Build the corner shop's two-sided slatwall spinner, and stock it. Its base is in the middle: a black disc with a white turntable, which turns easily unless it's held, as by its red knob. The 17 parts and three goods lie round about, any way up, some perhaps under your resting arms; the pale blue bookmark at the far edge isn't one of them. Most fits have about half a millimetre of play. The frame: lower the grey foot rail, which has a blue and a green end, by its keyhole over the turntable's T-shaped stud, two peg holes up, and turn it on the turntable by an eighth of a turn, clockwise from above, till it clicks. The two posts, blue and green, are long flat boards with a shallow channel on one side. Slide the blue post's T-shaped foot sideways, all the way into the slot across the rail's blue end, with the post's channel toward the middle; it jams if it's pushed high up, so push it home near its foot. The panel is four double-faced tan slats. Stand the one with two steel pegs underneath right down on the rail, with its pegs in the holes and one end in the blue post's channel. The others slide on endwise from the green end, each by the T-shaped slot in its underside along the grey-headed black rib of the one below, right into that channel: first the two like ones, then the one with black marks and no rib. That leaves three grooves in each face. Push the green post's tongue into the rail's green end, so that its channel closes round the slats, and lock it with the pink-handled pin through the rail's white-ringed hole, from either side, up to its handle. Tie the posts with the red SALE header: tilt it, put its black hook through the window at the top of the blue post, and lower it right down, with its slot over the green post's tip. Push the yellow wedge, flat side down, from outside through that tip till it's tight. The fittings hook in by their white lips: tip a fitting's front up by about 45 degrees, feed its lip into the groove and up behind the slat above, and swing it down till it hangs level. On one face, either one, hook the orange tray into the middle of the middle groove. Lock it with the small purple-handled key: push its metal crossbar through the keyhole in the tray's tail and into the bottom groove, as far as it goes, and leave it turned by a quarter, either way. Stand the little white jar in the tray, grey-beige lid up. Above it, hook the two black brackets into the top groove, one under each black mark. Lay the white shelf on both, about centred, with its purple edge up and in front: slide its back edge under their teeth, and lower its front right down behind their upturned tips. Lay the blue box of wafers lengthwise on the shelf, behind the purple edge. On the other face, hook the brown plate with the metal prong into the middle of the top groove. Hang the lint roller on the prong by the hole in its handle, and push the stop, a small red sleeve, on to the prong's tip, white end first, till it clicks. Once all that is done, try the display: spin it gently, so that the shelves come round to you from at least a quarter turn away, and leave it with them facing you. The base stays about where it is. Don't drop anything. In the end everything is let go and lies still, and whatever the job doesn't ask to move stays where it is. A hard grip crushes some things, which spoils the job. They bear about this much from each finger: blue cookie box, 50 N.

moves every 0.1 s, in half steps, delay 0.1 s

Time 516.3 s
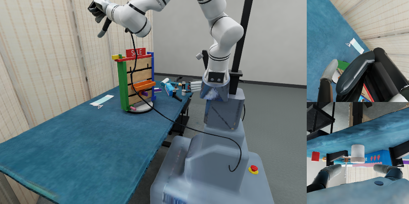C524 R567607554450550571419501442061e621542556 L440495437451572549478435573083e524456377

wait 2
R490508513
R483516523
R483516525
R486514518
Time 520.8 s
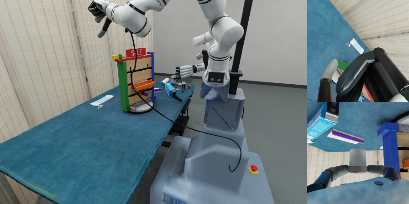C524 R534573530428550549444501417034e589513573 L440495437451572549478435573083e524456377

R470484468498492499490e483484499
R469484467500492500490
R460482457500492500490
R453476447499490502490
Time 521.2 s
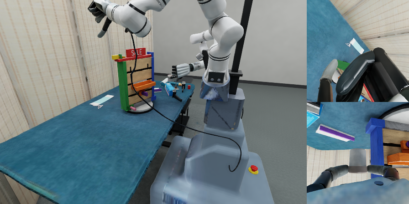C524 R526570522425550544450501414034e583510572 L440495437451572549478435573083e524456377

R469486467500492500490
R468488464500492500490
R457486458500492500490
R450482448497490501490
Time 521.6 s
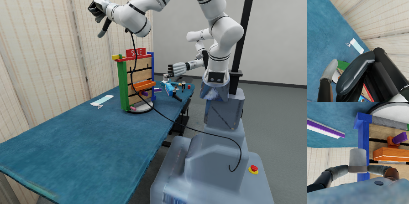C524 R518567514423550540455501411034e576507569 L440495437451572549478435573083e524456377

R468488464500492500490
R465490465500492500490
R454490461500490500490
R444486454501488503490
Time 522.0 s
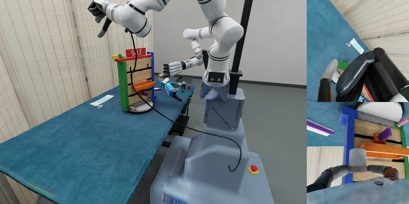C524 R510564505421550535460501408034e568504565 L440495437451572549478435573083e524456377

R463492469501492503490
R462494473500492500490
R449498467499490497490
R437492464501488503490
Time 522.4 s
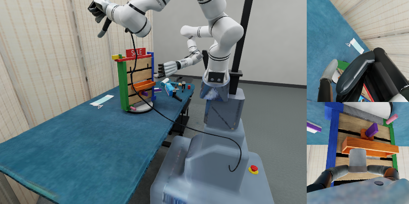C524 R501563498419551529467500406034e562501561 L440495437451572549478435573083e524456377

R458494475503492503490
R464500489501492503490
R460508492500492500490
R458504497503492503490
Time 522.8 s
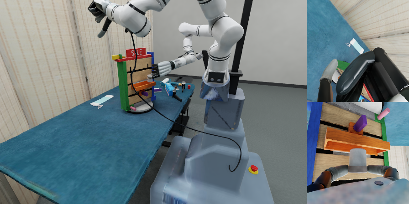C524 R491563494417550524473500404034e557498557 L440495437451572549478435573084e524456377

R470504494502492501490
R479502498
R486504503
R489506506
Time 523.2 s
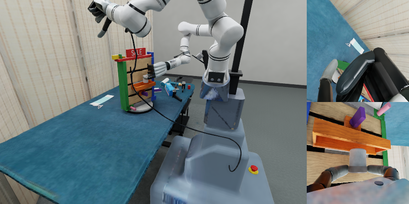C524 R486564494416550521476501403034e555497555 L440495437451572549478435573084e524456377

R490506509
R492506508
R492508508
R492508509
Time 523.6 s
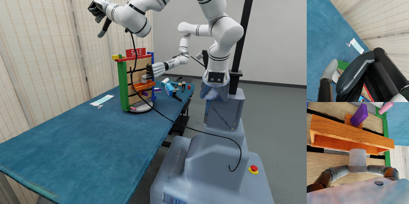C524 R483565495416550521476501403034e555497554 L440495437451572549478435573084e524456377

R494506508
R498504504
hold
hold
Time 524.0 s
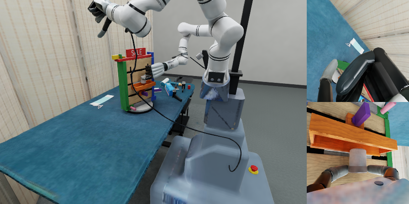C524 R482565496416550521477501403034e555498554 L440495437451572549478435573084e524456377

hold
R501506498
R497512497499500502490
R499508497
R500508500
R500510500
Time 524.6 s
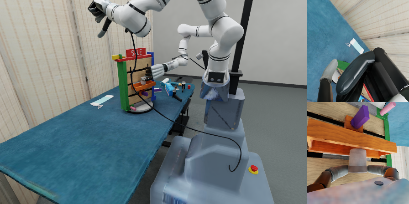C524 R482567496415549521477501403034e555500554 L440495437451572549478435573084e524456377

R500512500
R500504500
hold
hold
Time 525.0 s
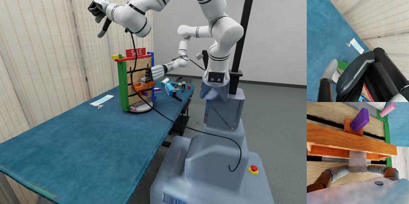C524 R482569496415549521477501403034e555502554 L440495437451572549478435573084e524456377

hold
R500506500
R500512500
R500512500
R500510500
R500512500
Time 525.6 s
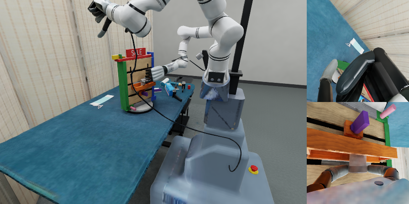C524 R482570496415549521477501403034e554503553 L440495437451572549478435573084e524456377

R502512501
R502506501
hold
hold
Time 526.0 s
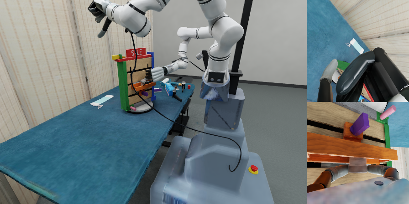C524 R482571496415549521477500403034e554505553 L440495437451572549478435573084e524456377

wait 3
R500502500500500500520
R500500500500500500520
R500500500500500500515
R497496501499500502506
R498494499499500502505
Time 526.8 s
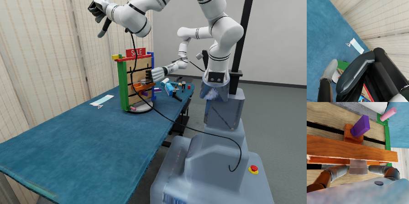C524 R482572496415549521477501403040e555505553 L440495437451572549478435573084e524456377

R498492499
R498492499
R496492500
R498496499
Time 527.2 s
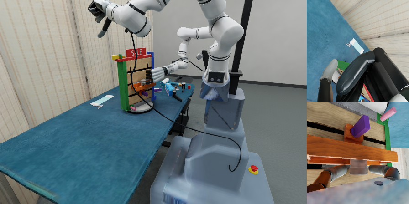C524 R482572496415549521477500403041e555505553 L440495437451572549478435573084e524456377

hold
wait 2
R522486494
R546472489
R563476496495504496500
